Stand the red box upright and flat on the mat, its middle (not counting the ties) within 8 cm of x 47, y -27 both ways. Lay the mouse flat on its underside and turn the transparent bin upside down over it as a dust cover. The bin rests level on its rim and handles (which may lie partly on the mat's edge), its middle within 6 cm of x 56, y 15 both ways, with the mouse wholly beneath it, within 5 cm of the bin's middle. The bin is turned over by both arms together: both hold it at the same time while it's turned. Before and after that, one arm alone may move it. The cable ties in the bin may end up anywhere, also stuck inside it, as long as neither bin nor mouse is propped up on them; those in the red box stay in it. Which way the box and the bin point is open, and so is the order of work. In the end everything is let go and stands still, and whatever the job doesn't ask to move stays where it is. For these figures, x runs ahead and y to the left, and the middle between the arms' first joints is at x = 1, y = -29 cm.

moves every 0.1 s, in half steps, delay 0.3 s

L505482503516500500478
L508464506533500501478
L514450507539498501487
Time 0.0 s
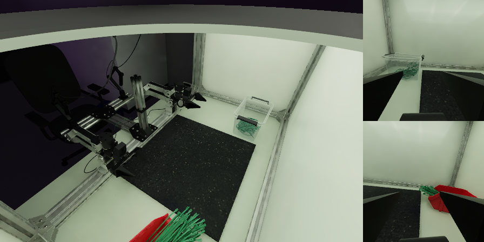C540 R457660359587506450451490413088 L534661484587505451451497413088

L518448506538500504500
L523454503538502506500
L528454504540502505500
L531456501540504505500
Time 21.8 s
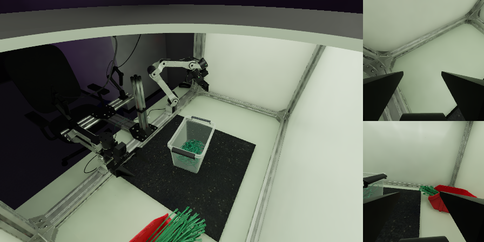C540 R457660359587506450451490413088 L540666542547585522544499410087

L457512565501472496500
L472508539502482498500
L469508536502482498500
L459510546503478497500
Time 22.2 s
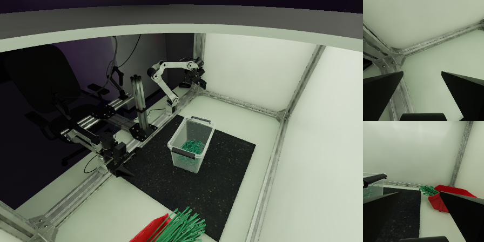C540 R457660359587506450451490413088 L535667552546584529556499417087

L447512557503472497500
L467508534502482498500
L464508531502484498500
L451510538503480497500
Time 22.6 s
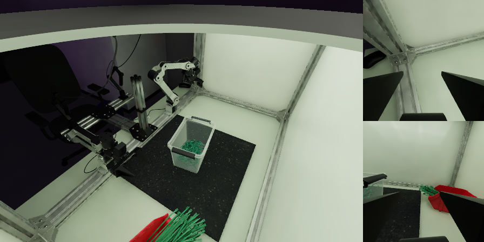C540 R457660359587506450451490413088 L528669561542583537567499426087

L437512547503472497500
L461508527502482500500
L458508524502482500500
L447508530504478499500
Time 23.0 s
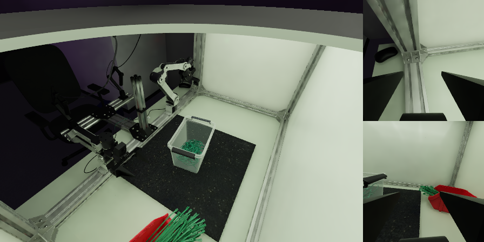C540 R457660359587506450451490413088 L520671569538581544577499436087

L438510533504474499500
L458508522503484497500
L464506514503488497500
L466506512502486500500
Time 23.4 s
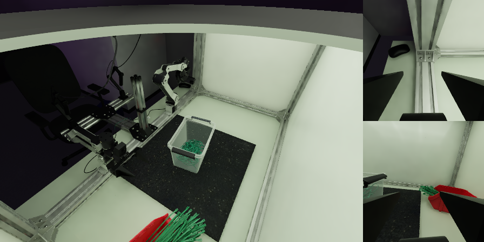C540 R457660359587506450451490413088 L510673575531580551585500447087

L467506509502486500500
L473504508502490500500
L477504507502492500500
L483502506502494500500
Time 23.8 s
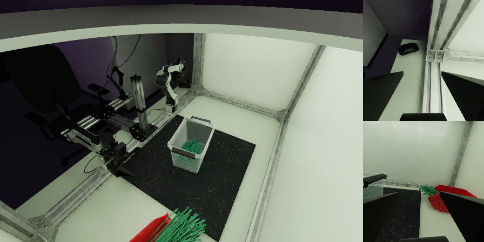C540 R457660359587506450451490413088 L503674578527579555590500455087

L484502504502494500500
L486502503502494498500
L487502505502494498500
L487502505
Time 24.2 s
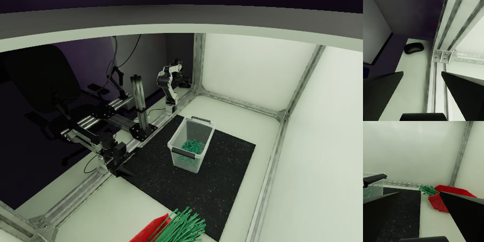C540 R457660359587506450451490413088 L499675580524578558592501461087

L492500502
hold
hold
hold
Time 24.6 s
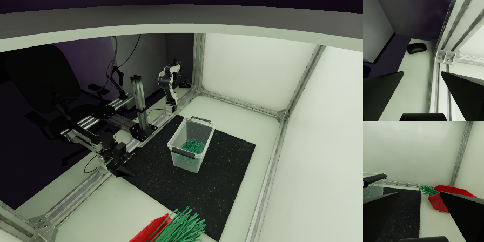C540 R457660359587506450451490413088 L496675581523577559593501463087

L504510520497516505500
L506520538495530507500
L505528550492534508500
L506528552492536508500
L508528552492536508500
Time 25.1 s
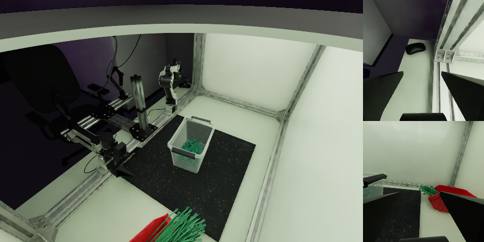C540 R457660359587506450451490413088 L497676582526578557590503456087

L508528552492536508500
L508528554491536506500
L506530554489536507500
L506532552490536508500
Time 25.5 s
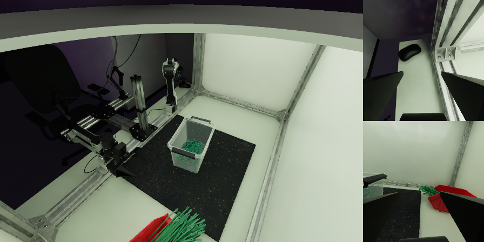C540 R457660359587506450451490413088 L498681591535582546574506433087

L508530552490538508500
L508528552492538508500
L508528554492538508500
L508528554492536508500
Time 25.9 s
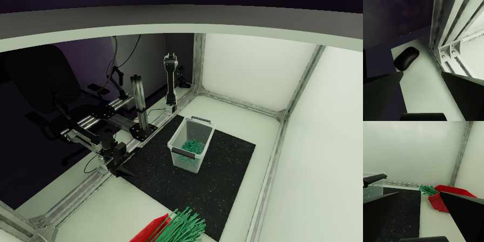C540 R457660359587506450451490413088 L499686601540586532552507415087

L510528555492536508500
L510526551491534506500
L510524543493530506500
L510520535495524505500
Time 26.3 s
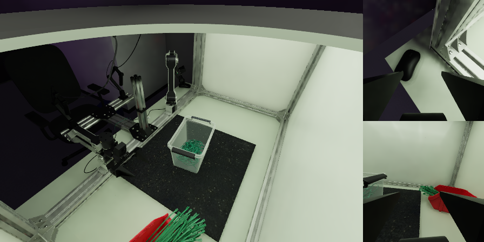C540 R457660359587506450451490413088 L500690610542589517527506404087

L509514521497514503500
L508510517497512503500
L507510515497514505500
L508510517499514504500
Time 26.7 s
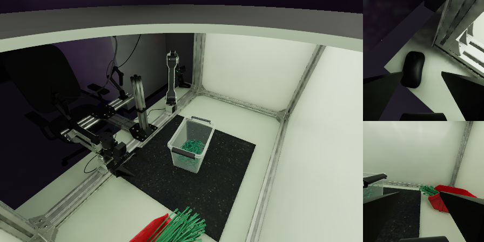C540 R457660359587506450451490413088 L501694617541591506509503400087

L507510515498512502500
L505508513497512503500
L505508515497512505500
L507508513499510504500
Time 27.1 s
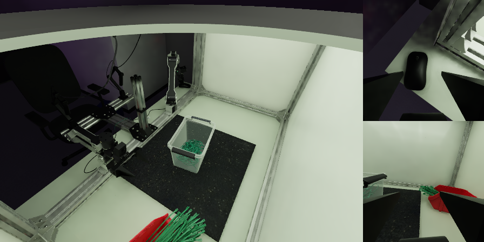C540 R457660359587506450451490413088 L501695620540592502501502400087

L508506506498506502500
L506502501
L504500499
L506500499
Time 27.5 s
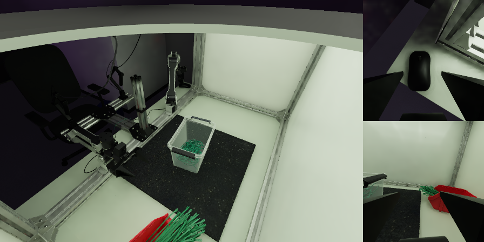C540 R457660359587506450451490413088 L502696623538592499494501400087

L504500499
L506500499
L506502499
L506502499
L504502499
L504500499
L504500499
L503500497
L505500497
L503500497
L504500499
L504500499
L503500497
L503500497
L503500497
L503500497
L504500499
L504500499
L504500499
hold
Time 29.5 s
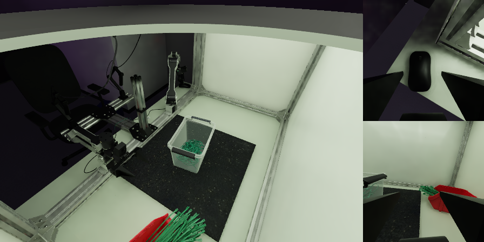C540 R457660359587506450451490413088 L502696623538592498494500400087

hold
L504516501
L507530503
L507534503
L506526499
L504520499500502500500
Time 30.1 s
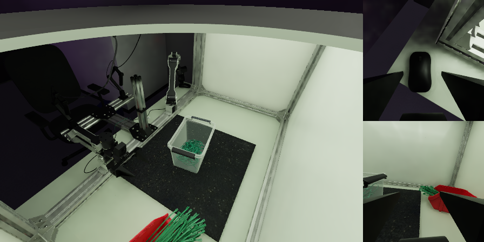C540 R457660359587506450451490413088 L502697624538593499493501400087

L505518503
L504520501
L504520501
L504520499
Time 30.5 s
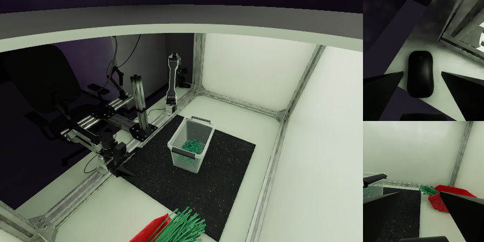C540 R457660359587506450451490413088 L503701624538593498493501400087

L502520502
L502516500
L502508500498500500460
L502504500500500500460
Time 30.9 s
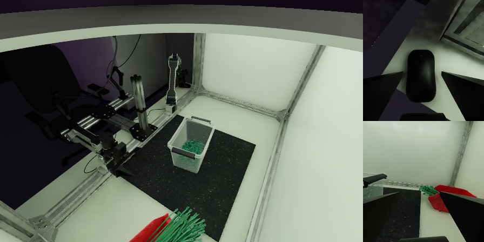C540 R457660359587506450451490413088 L503705624538593498492501400087

L502502502500500500460
L502502500500500500460
L502502500500500500460
L502502500500500500460
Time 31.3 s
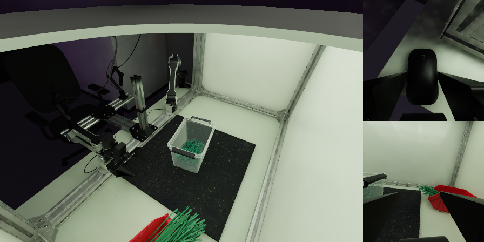C540 R457660359587506450451490413088 L504706624538593498492501400064

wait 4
L490464500
L477426499
L479404478
L484396467508500498490
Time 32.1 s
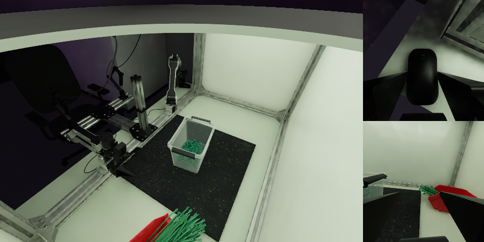C540 R457660359587506450451490413088 L504706624538593497492500400064

L494418444
L499444431500502500490
L502456428
L502468446
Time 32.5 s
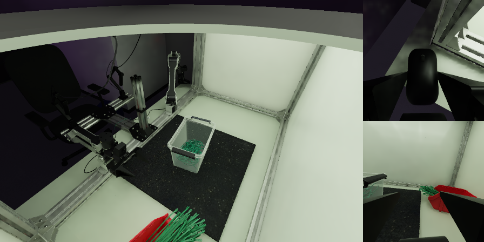C540 R457660359587506450451490413088 L502691618538593497490501400064

L502470446502502500490
L502474436
L503470423500504500490
L502476446
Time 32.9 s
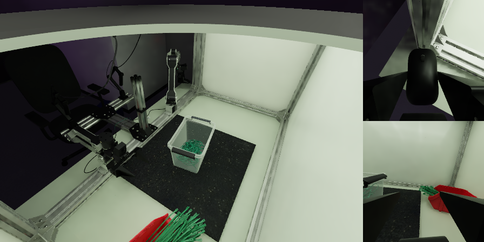C540 R457660359587506450451490413088 L502685607538593496490500401064

L504482446
L505488433502502500490
L509488420
L505490450
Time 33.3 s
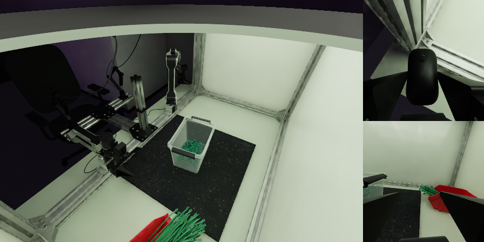C540 R457660359587506450451490413088 L503681596538593496488500401064

L514492452502502500490
L524494443500504502490
L528494434
L536494441500504502490
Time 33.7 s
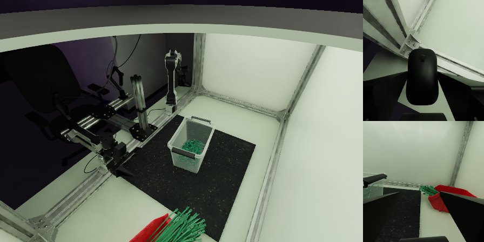C540 R457660359587506450451490413088 L504680584537593495486500401064

L545494445502504502490
L550494450502506502490
L555494453502506502490
L560494456502506502490
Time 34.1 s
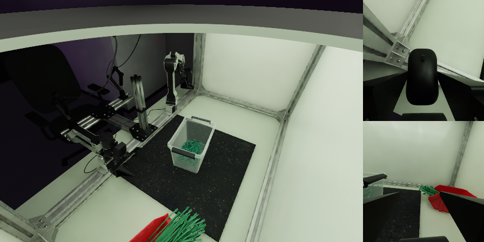C540 R457660359587506450451490413088 L510680573536593493484499401064

L564494455502508502490
L540496470502506502490
L535496465
L539496454502502498490
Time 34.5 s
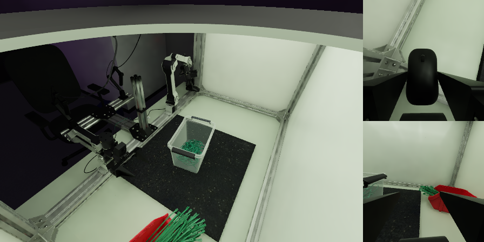C540 R457660359587506450451490413088 L521680564534594493481499402064

L550494440501506496490
L532494458
L532496458501504496490
L538498452
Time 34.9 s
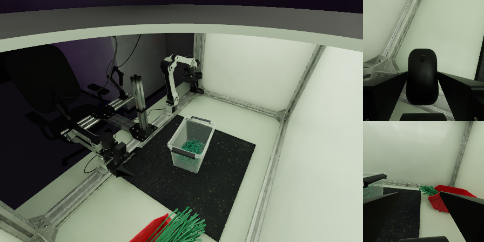C540 R457660359587506450451490413088 L530680556533594492479500402064

L550498440499506496490
L532496460502506498490
L532500462
L543502453502502498490
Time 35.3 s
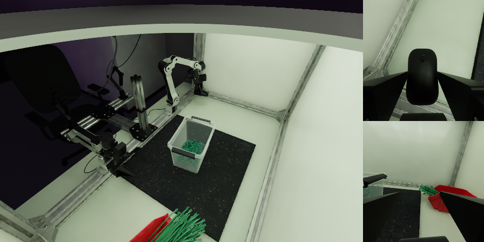C540 R457660359587506450451490413088 L537680546535593492478500403064

L554502441499508496490
L534502461
L535506463
L546506459
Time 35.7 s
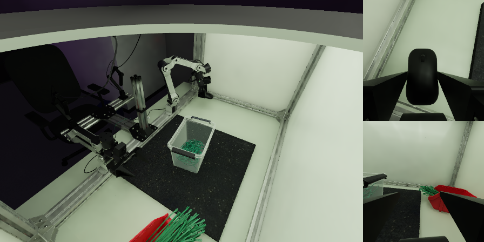C540 R457660359587506450451490413088 L545680537536593492475501403064

L558506446500506498490
L539504465
L540506466
L549510462500500498490
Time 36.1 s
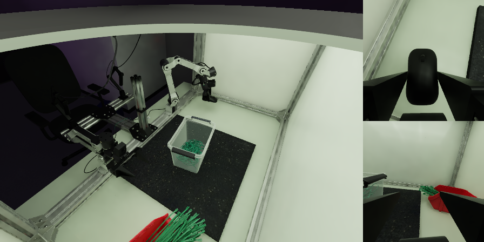C540 R457660359587506450451490413088 L552682529536593491474500403064

L563510451
L543508466500504500490
L543508466
L553510461
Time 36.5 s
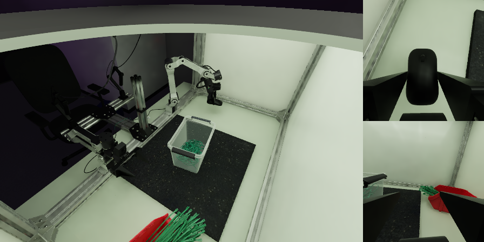C540 R457660359587506450451490413088 L561684521536593490472500404064

L565512451500504498490
L546510467
L544510469
L553510463500500500490
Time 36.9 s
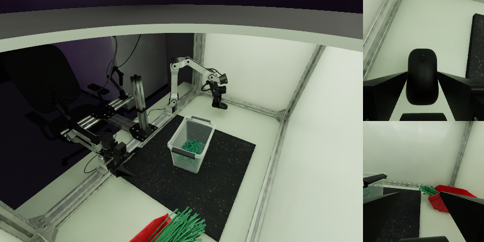C540 R457660359587506450451490413088 L569686514536593489471500404064

L565512451
L547510465500502498490
L546510467
L553510463500502498490
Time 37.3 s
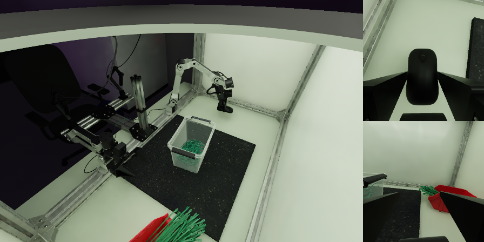C540 R457660359587506450451490413088 L578689506535593489469500405064

L565510452
L547510465
L546510467500502500490
L553512461
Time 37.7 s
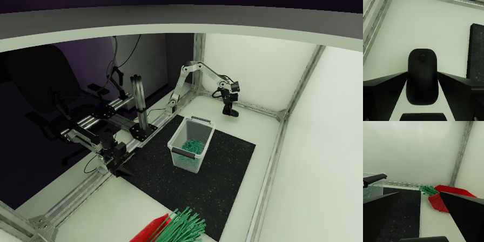C540 R457660359587506450451490413088 L587692499536593488467500406064

L565512452
L545510465
L544512468500502500490
L549514464
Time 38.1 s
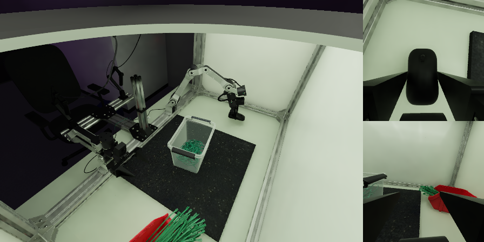C540 R457660359587506450451490413088 L597694491536592487466500406064

L558512458500502498490
L539510471
L529516481
L524522488
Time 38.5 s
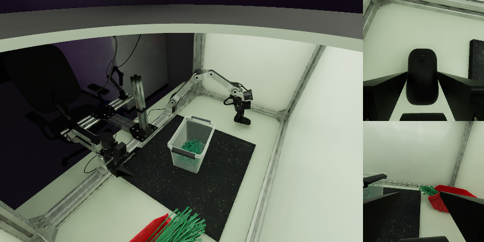C540 R457660359587506450451490413088 L605697484536593487465500406064

L524520486
L515514493
L511512495
L510508498
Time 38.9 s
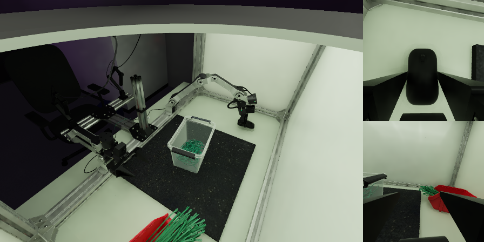C540 R457660359587506450451490413088 L610701480535593487464500407064

L512508497
L510508498
L512508497
L512508497
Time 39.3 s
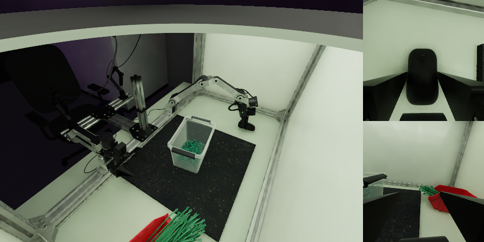C540 R457660359587506450451490413088 L612705479534593487464500407064

L510504498
L504504501500500500525
L502502502500500500525
L500502502500500500521
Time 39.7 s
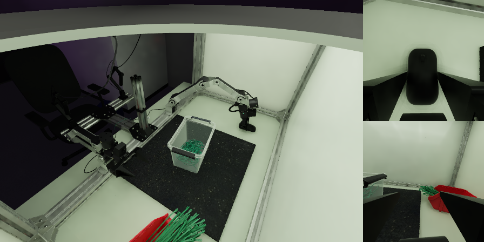C540 R457660359587506450451490413088 L613706478535593487464501407064

hold
hold
hold
hold
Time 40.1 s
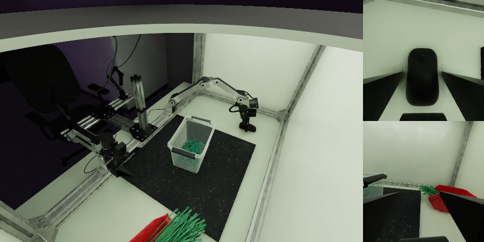C540 R457660359587506450451490413088 L614707478536593487464501407087

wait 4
R507492505496494501462 L483478508496500493500
R512486510491490504462 L464454514492500483500
R515484511489488507475 L451436517491500477500
R512488508493492504493 L462450515495500485500
R514484509491490504500 L462452513494504483463
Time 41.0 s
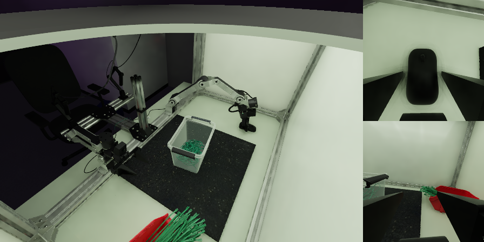C540 R458660360588506453454489412066 L612705478539591485464501407087

R520480514485486507500 L459446509490508476463
R517482511489488505500 L461460511492506483476
R519482512489488505500 L475468497492514483494
R524480515485484505500 L485478481492524481500
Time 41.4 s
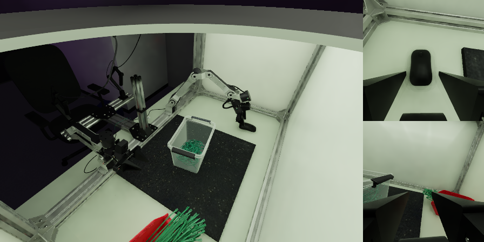C540 R461657362591505459461481410050 L606695479551584480462501408066

R528474516481480506500 L482486473492530481500
R530478514481480506500 L486486473493530479500
R531480511483482506500 L486486474493530477500
R531482511483482506500 L484486473495532477500
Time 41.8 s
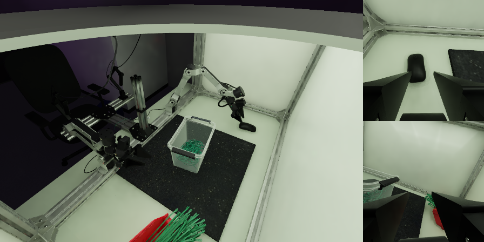C540 R465652365595503469471470409050 L601689477558575467450501413051

R531484511483482506500 L480484476495530479500
R531486509480482504500 L478482476495530479500
R531486509480482502500 L477480479496530474500
R532488507482482502500 L475480479496528474500
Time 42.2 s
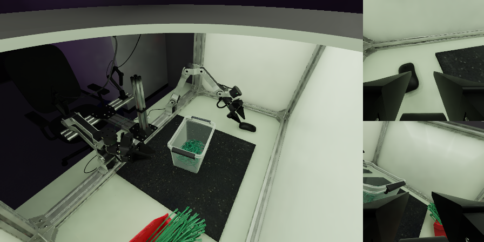C540 R470647369598502482484456411050 L599686470559564451432507427051

R532492507482482502500 L471482480496528474500
R532494505482482502500 L471480482496528474500
R532496505482482502500 L468480485496526472500
R531496503480484501500 L468480485498526472500
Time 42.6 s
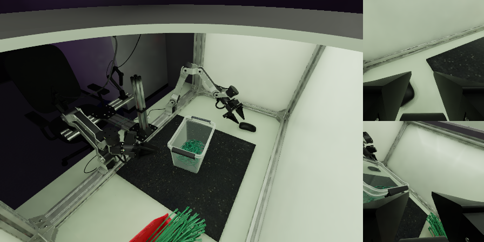C540 R476644372600500495496444418050 L594681465557551436420518443051

R531498503482484500500 L462480486498526472500
R532500505482482500500 L462480486498526472500
R531504503482482500500 L460480488497524470500
R529506502481482498500 L459480491497524470500
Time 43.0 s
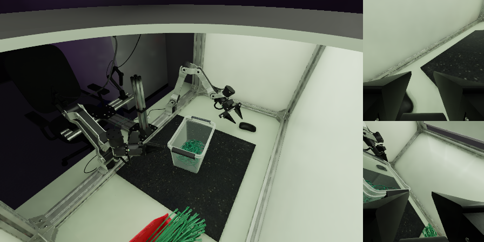C540 R481642374600500507505432427050 L588677460552539424415533459051

R529508500481482498500 L455482492499524469500
R529510500481484498500 L456482494499522469500
R528512498483484496500 L454482494497522470500
R527514500483482496500 L450482495497522470500
